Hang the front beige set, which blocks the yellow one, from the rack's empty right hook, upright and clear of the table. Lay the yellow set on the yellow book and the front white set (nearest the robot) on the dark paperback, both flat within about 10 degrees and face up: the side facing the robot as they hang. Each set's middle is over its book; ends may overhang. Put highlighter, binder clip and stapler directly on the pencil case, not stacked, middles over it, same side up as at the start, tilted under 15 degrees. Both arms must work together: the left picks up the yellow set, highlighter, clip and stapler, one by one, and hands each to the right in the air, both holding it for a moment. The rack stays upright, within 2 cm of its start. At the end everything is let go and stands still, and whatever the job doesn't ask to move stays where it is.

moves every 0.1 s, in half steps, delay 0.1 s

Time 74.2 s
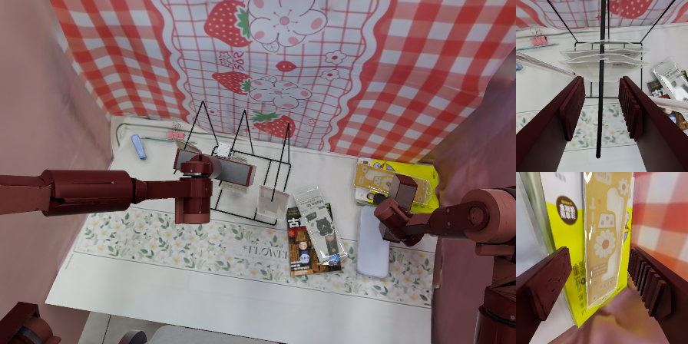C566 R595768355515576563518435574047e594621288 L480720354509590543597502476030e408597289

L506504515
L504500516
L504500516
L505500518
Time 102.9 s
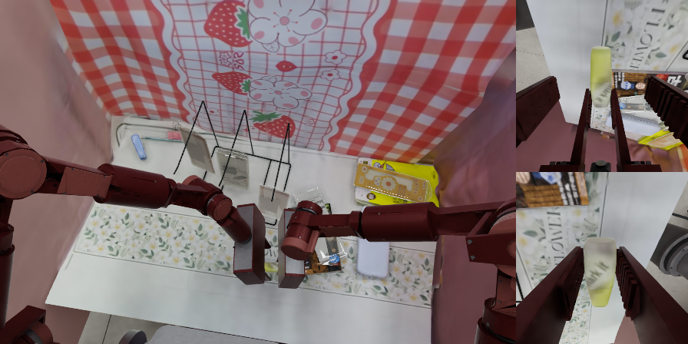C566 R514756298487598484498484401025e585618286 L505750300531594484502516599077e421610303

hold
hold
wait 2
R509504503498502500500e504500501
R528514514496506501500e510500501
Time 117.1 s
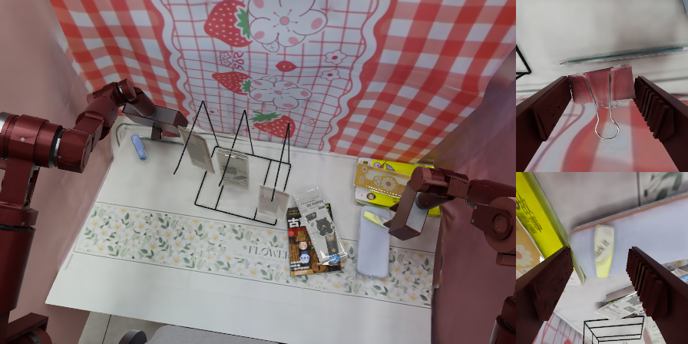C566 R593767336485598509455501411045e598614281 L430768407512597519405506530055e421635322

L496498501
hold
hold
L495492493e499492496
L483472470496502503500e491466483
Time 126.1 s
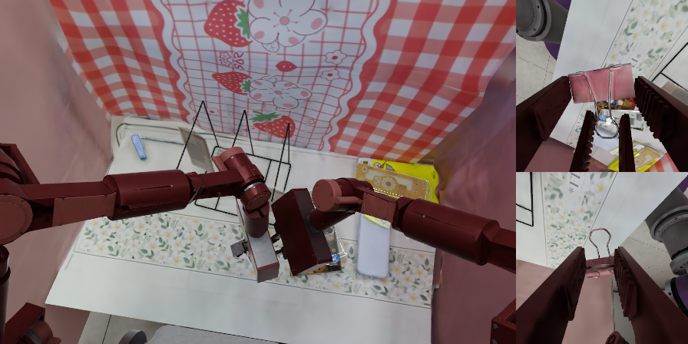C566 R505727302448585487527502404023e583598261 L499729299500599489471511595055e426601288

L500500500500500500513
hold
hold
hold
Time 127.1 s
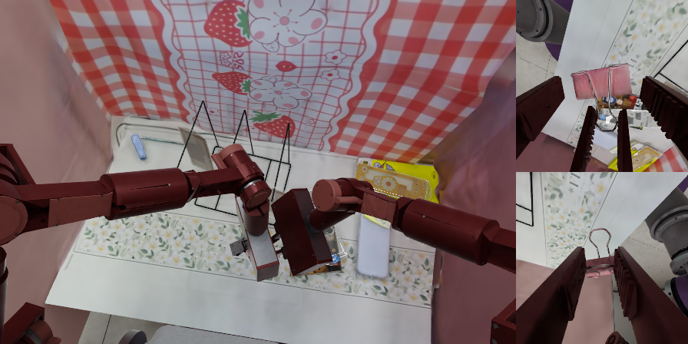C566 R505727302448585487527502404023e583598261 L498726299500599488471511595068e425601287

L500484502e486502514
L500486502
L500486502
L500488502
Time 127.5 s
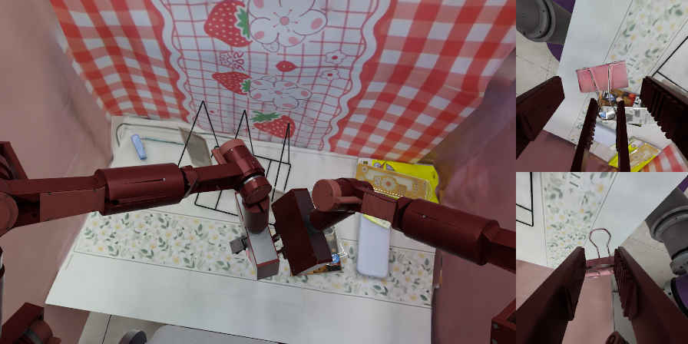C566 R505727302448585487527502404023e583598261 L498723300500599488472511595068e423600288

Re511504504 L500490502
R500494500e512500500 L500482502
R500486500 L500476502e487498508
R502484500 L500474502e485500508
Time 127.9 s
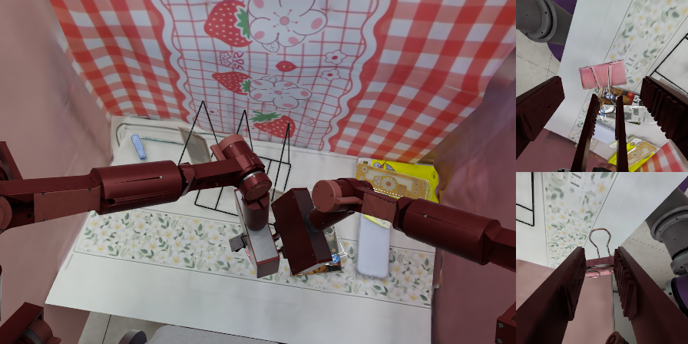C566 R505727303448585487527502404023e584598261 L498720300500599488471511595068e422600288

R502484500 L501476504
R500492500 L500486502
hold
hold
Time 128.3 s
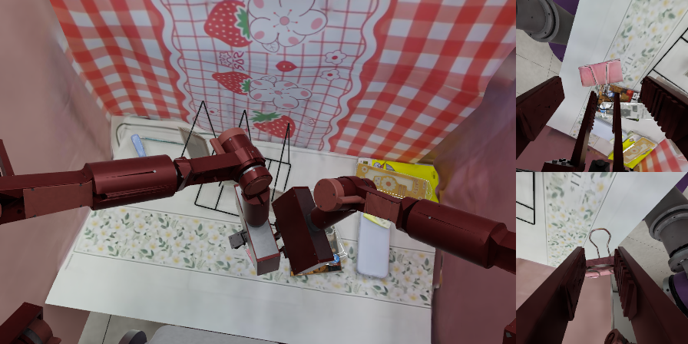C566 R505724302449585487527502404023e585597259 L498716301500599488471511595068e420599289

hold
R518516513499508496500e503504508
R569560544496528486500e501510522
R636608573494550475500e498520541
R696638582493564465500e494528552
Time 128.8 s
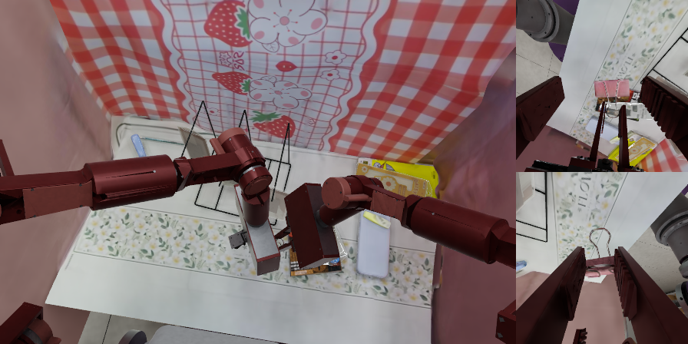C566 R516733310453588494512499401023e585599262 L498716301500599488471511595068e420599289

R737644570494570460500e491534560
R750630548498568460500e490536558
R734602526502558461500e492534552
R690568510503544469500e492528540
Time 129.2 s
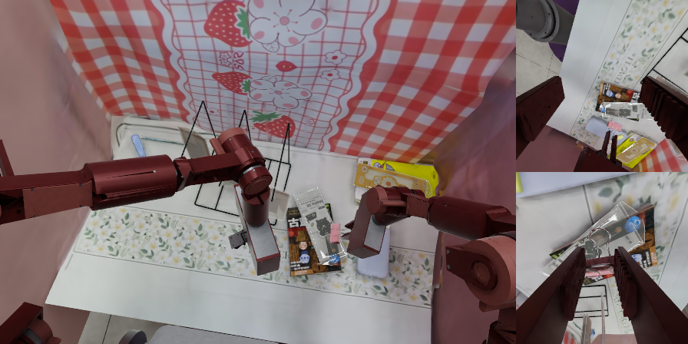C566 R560759323477597507465499406023e584605273 L498716301500599488471511595068e420599289

R615534501501524482500e493518523
R542512498501508494500e497508509
R506502499
hold
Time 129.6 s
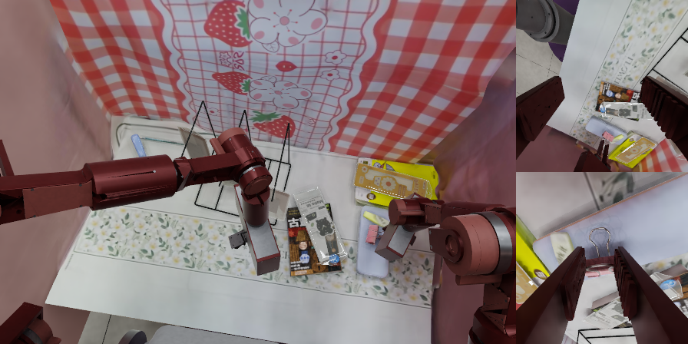C566 R587768323494599512447507416023e582609278 L499716301500599488471511595068e420599289

hold
hold
R500508500
R500512500
R500514498
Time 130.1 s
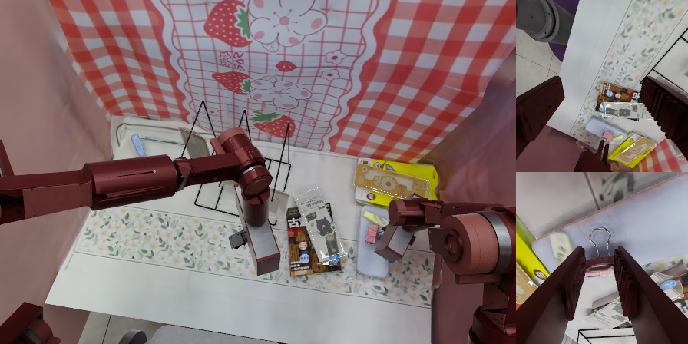C566 R587769323494599512447507416023e582609279 L498716301500599488471511595068e420599289

R500514498
R500514500
R498514500
R498508500500500500514
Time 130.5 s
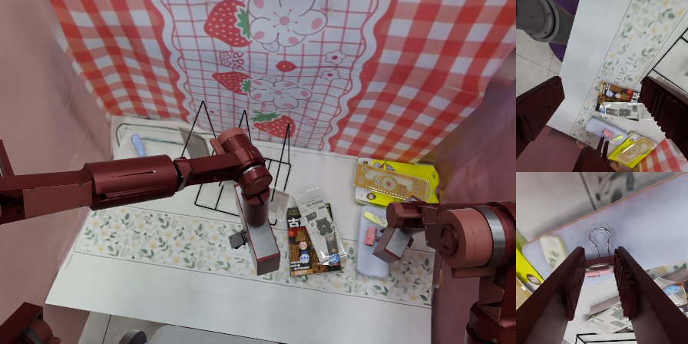C566 R587772323494599512447507416023e582611281 L498716301500599488471511595068e420599289

R500502500500500500513
hold
hold
hold
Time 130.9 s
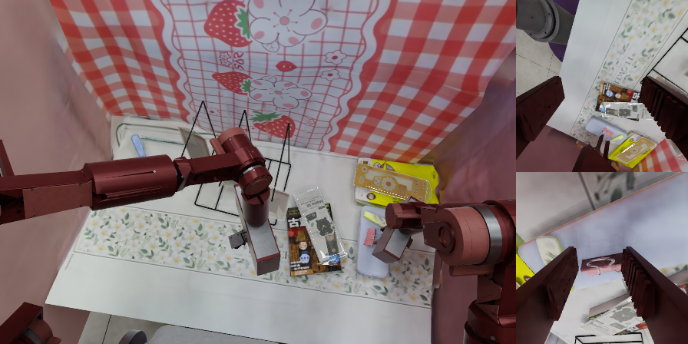C566 R586773323494599512447507416036e582611281 L498716301500599488471511595068e420599289

hold
R502490498
R502480498
R500476498500500500513
R500474498500500500513
R502474500
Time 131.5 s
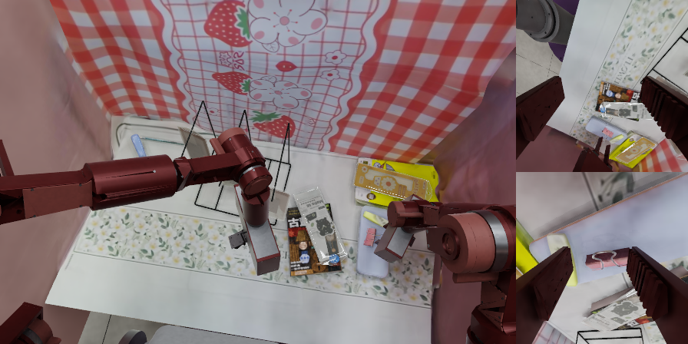C566 R587769323494599512447507416047e582609279 L498716301500599488471511595068e420599289

R502476500
R500476500
R500476500
R500476500
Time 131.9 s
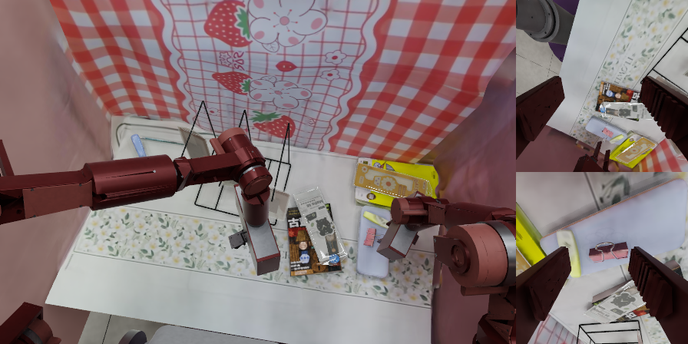C566 R587763323495599512447507416048e582606274 L498716301500599488471511595068e420599289

R500476498
R500486500e512490486
R500496500e514498496
hold
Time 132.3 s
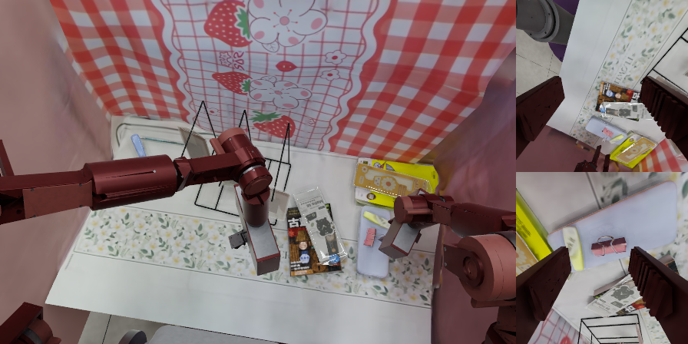C566 R587760323494599512447508416048e583603271 L498716301500599488471511595068e419599289

hold
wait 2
L493512509500494500500e497502507
L470546531498476500500e490506516
L437588554498454500500e481510525
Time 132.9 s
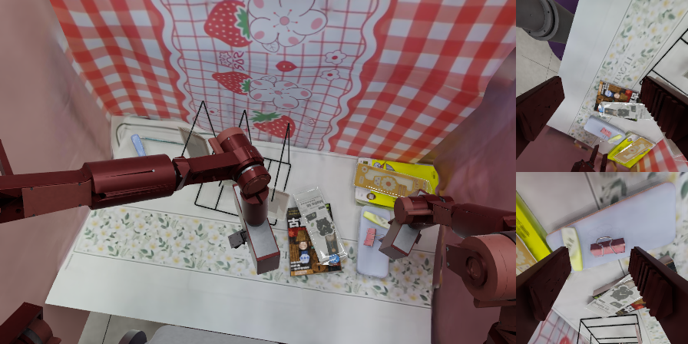C566 R587760323494599512447507416048e584603271 L497718302501599488467511594068e419600290

L403618569496436503500e473516536
L373632569497426505500e468522543
L351634561499420506500e464524544
L339628546497420509500e464526544
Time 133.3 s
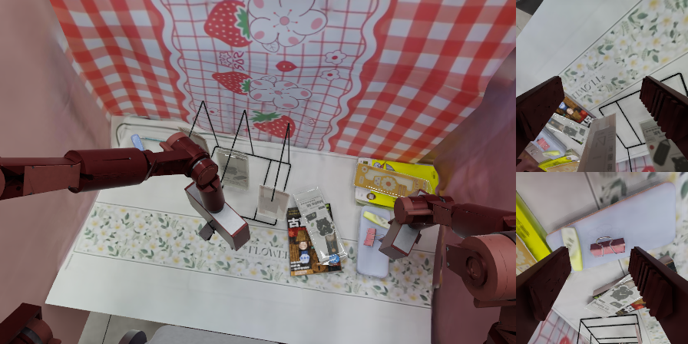C566 R587760323494599512447507416048e584603271 L474744317505599489425511566068e413603297

L348608527499428510500e467524539
L374580511501444510500e472520528
L424544503501468506500e482512517
L472516500500486502500e493504505
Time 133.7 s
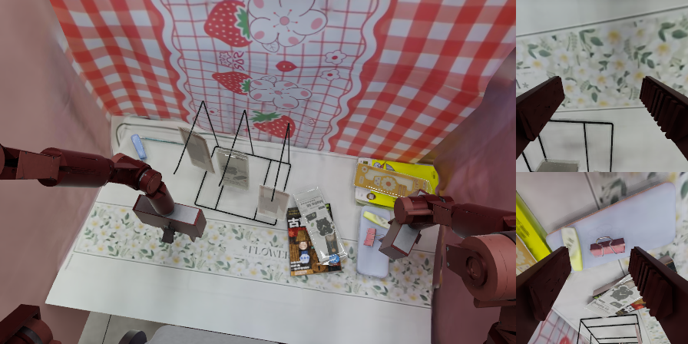C566 R587760323494599512447507416048e584603271 L445764322503600491403505524068e407607304

L496502499
hold
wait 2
L486514543506488501500e504510512
L441542648523458507500e523532529
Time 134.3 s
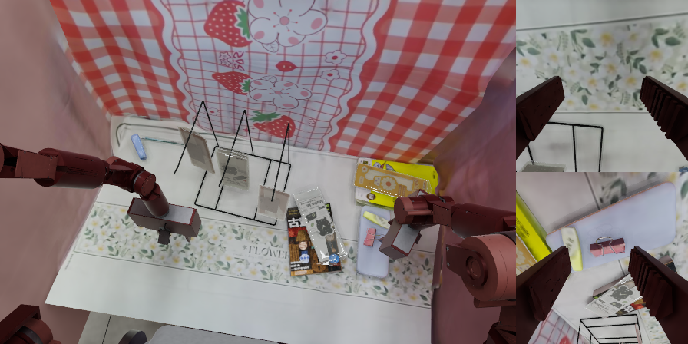C566 R587760323494599512447507416048e584603271 L443766324503600492402505518068e407609306

L382558756544430514500e543556546
L341540801561424517500e550570551
L340506772561440515500e545566544
L393488676540466510500e530546528
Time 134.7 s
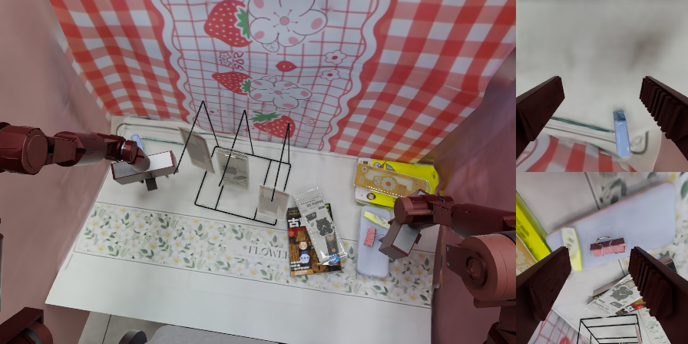C566 R587760323494599512447507416048e584603271 L416774377490596527405499470068e414619313

L459492567515488506500e512518510
L493500507
hold
hold
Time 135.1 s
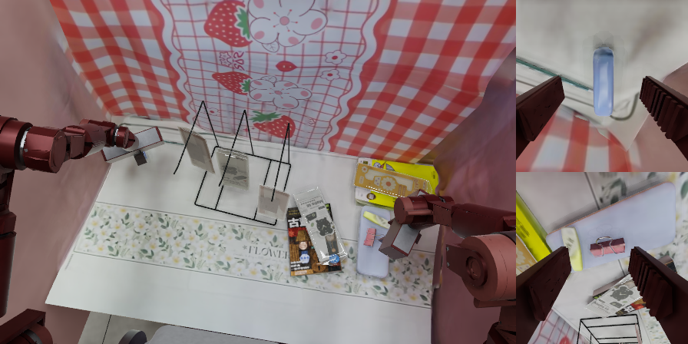C566 R587760323494599512447507416048e584603271 L406772393483591537408500460068e417625317

hold
L498508502500500500494
L495516505500500500494
L495520507500500500489
L495520507500500500489
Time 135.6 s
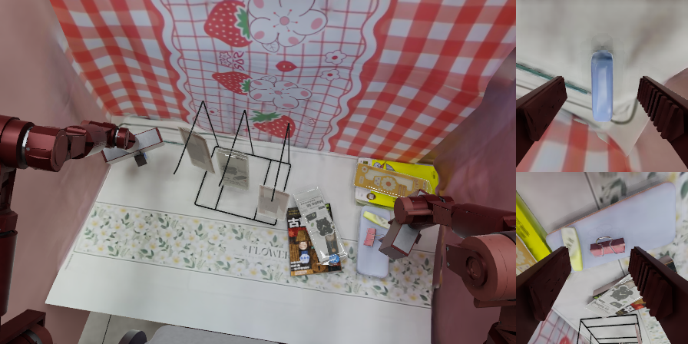C566 R587760323494599512447507416048e584603271 L406775393483591537408499460061e417626318

L495518507500500500495
L497518507
L499512504
L499510504
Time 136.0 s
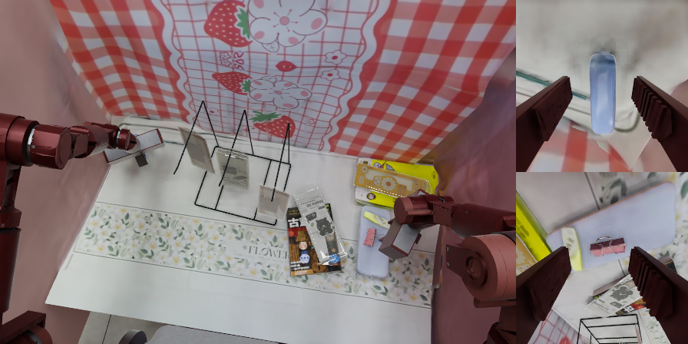C566 R587760323494599512447507416048e584603271 L406778395483591537408500460054e416629320

L497512507
L497512505
L498506502500500500494
L500502500500500500494
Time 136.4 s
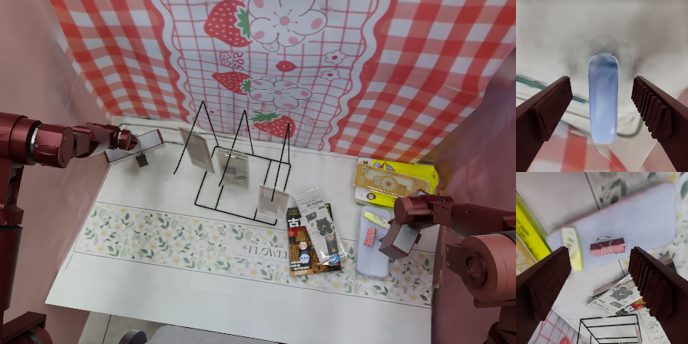C566 R587760323494599512447507416048e584603271 L405780396484591537408500460052e416631322

L500500500500502500489
L498500500500500500489
L498500500500500500489
L500500500500500500489
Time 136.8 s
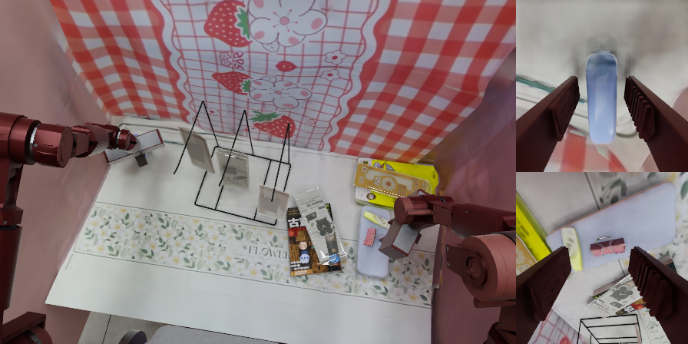C566 R587760323494599512447507416048e584603271 L405781396484591537408500460037e415631322

L500500500500500500489
L500500500500500500489
L500500500500500500489
L500500500500500500489
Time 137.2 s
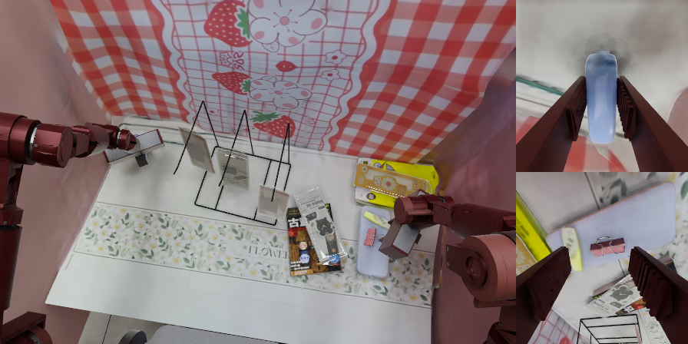C566 R587760323494599512447507416048e584603271 L405781396484591537408500460024e415631322

L500500500500500500494
L500500500500500500494
L499492496500500500494
L499484492500500500504
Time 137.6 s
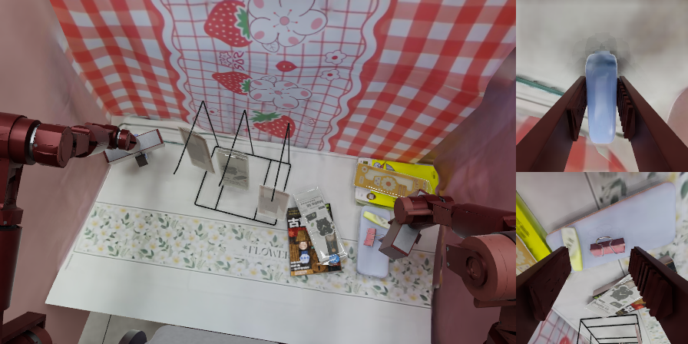C566 R587760323494599512447507416048e584603271 L405780396484591537408500460024e415631322

L499482492
L499482492
L499482492
L499482492
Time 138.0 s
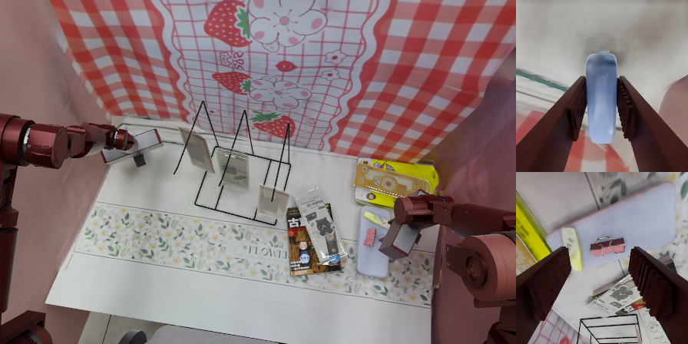C566 R587760323494599512447507416048e584603271 L405777394484591537408500460024e415628320

L499490496
hold
hold
hold
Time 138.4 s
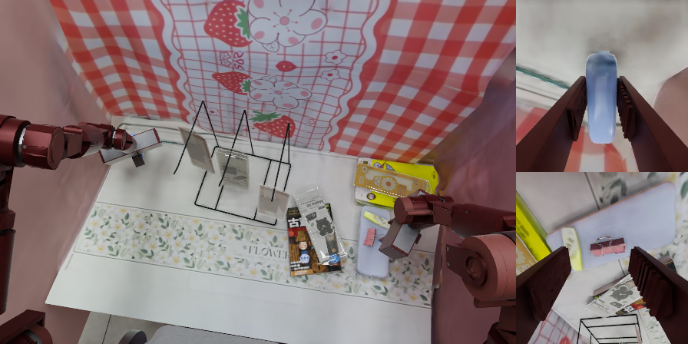C566 R587760323494599512447507416048e584603271 L404775393484591537408500460024e415625318

L502490488498504500500e495488493
L506464457490510499500e484458472
L512432419482518499500e471424444
L523406385477528497500e459402415
L536398359475536496500e452396396
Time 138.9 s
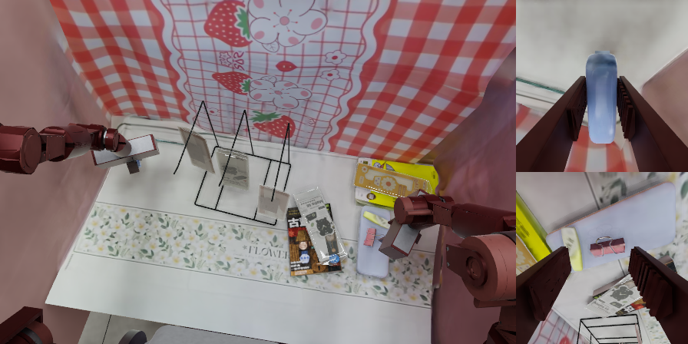C566 R587760323494599512447507416048e584603271 L406765379487595529404496472024e411615310

L543400352477540493500e450406384
L544410358480540491500e455422385
L537434381485532492500e464444404
L523458426491520495500e477468439
